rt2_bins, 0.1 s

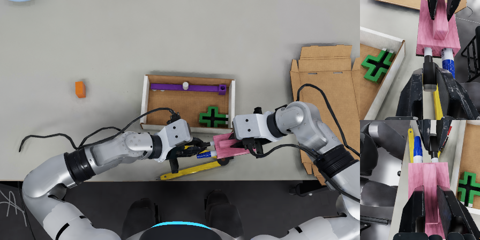R 251 -108 133, -13 64 -76, 98 18 -2, 14. L 245 -34 107, 15 -85 -50, -96 -25 15, 14. Camera 60 6 938, 28 1 -96, 3 -100 0

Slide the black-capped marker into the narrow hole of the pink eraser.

0 128 127 128 128 128 128 255 129 127 127 131 128 126 255
